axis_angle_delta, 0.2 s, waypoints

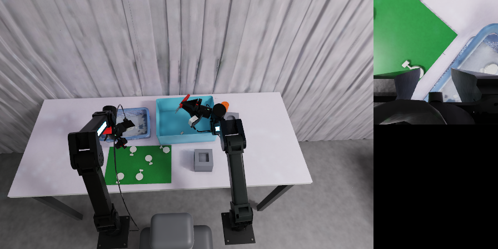R 545 -43 205, 30 94 14, 8 12 -99, 26. L 408 290 85, 10 1 -99, 78 62 9, 51. Camera -165 -30 1096, 55 -3 -83, -3 -100 1

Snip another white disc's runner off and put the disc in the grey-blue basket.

right position: 0.0 0.0 0.0; rotation: 0.18 -0.96 -0.22 0.1; gripper: 2.5
left position: -2.6 -0.1 0.0; rotation: 0.01 -0.58 0.82 1.8; gripper: 5.2
